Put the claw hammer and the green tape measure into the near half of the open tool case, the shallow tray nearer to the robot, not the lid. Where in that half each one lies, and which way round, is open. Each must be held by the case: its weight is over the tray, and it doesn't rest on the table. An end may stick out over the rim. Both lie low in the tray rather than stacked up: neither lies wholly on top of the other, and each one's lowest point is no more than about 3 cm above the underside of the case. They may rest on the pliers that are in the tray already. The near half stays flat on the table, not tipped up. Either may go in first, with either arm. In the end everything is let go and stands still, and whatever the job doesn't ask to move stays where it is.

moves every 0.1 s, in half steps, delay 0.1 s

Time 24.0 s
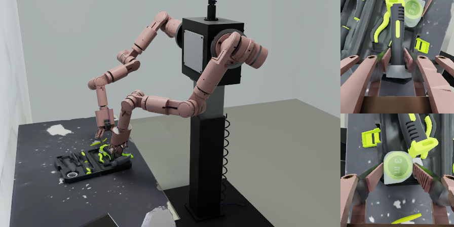C520 R426701682515593467409500459060e451610761 L438698654476589540574490566030e519618600 E500539

L500506500
hold
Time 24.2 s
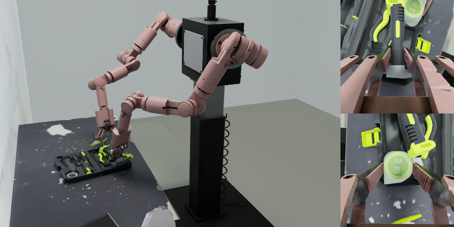C520 R426701682515593468409500459060e451610761 L438699654476589540574490566030e519618600 E500539

hold
hold
R500498500500500500514 L500500500500500500514
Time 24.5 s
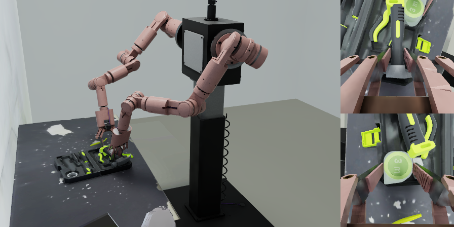C520 R426701682515593468409500459060e451610761 L438699654476589540574490566030e519618600 E500539

R500498500500500500513 L500498500500500500513
R498498499500500500512 L501498498500500500512
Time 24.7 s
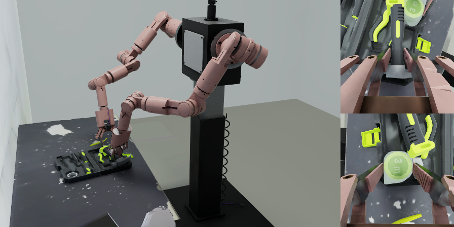C520 R426701682515593468409500459064e451610761 L438699654476589540574490566035e519618600 E500539

R500496500 L500498500
R500482500 L500482500
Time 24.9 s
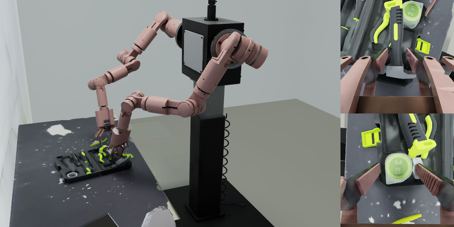C520 R426701682515593468409500459072e451610761 L437698655476588540575490566041e519618600 E500539

R500468500 L500468500
R497448503500500500509 L501448496500500500540
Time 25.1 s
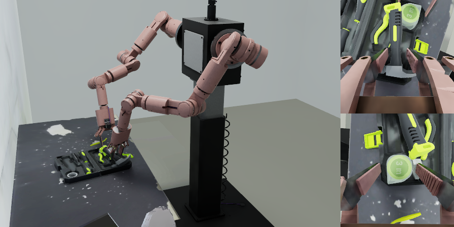C520 R427699682515593468409501459072e451610761 L438696655476588541575490566041e519618600 E500539

R495432509500500500509 L505432493500500500540
R488428521499500502507 L510428480500498500528
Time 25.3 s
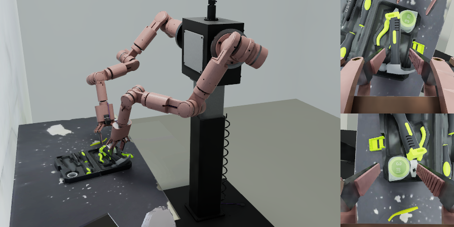C520 R426692682516593468409501459076e449610763 L438690655477588541575490566062e519618598 E500539

R484428530 L515428471500500500510
R485442529 L514440473
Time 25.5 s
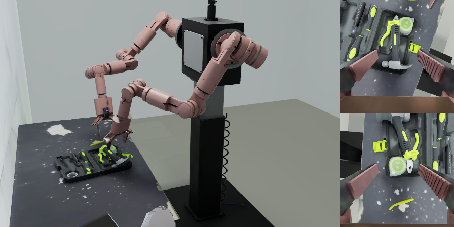C520 R425684684515593467409500459080e447609766 L439682652476589540575490566080e519618596 E500539

R486454525 L513452477
R491468518 L509468482
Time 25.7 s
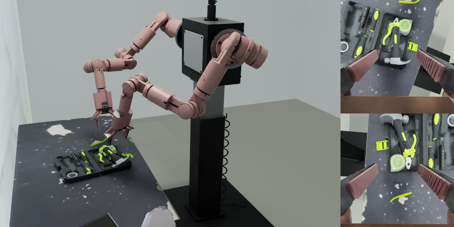C520 R424679687515593467409500458080e445609769 L441676649476589540575490565080e519618594 E500539

R494480511 L504480489
R498490506 L502490494
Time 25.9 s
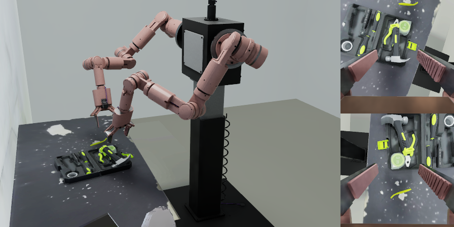C520 R423676689515593467409500458080e444609770 L441673648476588540575491565080e519618593 E500539

L501496498
hold
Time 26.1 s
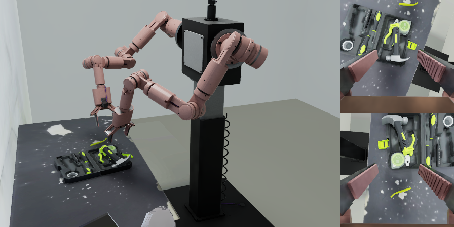C520 R423675689515593467409500458080e444609771 L442672647476588540575490565080e519618593 E500539

hold
hold
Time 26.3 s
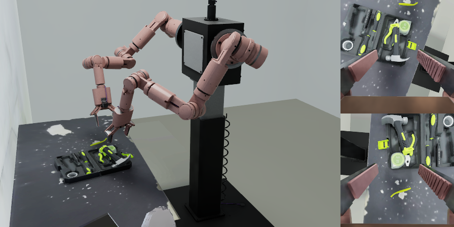C520 R423675689515593467409500458080e444609771 L442672647476589540575490566080e519618593 E500539

hold
hold
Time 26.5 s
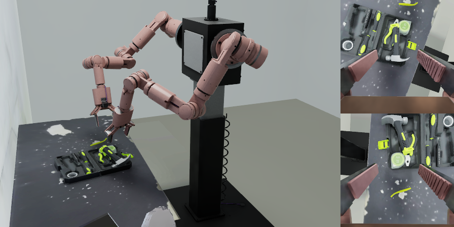C520 R423675690515593467409500459080e444609771 L442672647476588540575490566080e519618593 E500539

hold
hold
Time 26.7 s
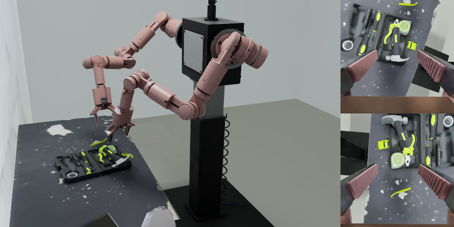C520 R423675689515593467409500459080e444609771 L442672647476589540575490566080e519618593 E500539

hold
hold
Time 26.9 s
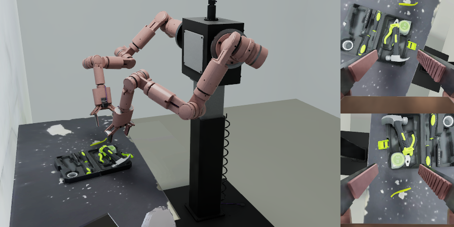C520 R423675690515593467409500459080e444609771 L442672647476589540575490566080e519618593 E500539

hold
hold
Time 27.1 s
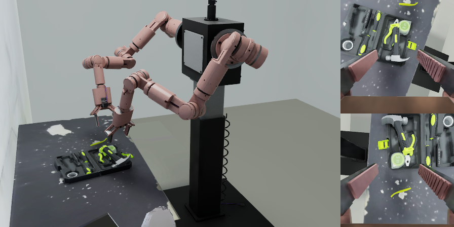C520 R423675690515593467409500459080e444609771 L442672647476589540575490566080e519618593 E500539

hold
hold
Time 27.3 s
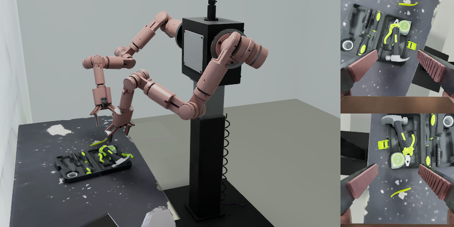C520 R423675690515593467409500459080e444609771 L442672647476588540575490566080e519618593 E500539

done
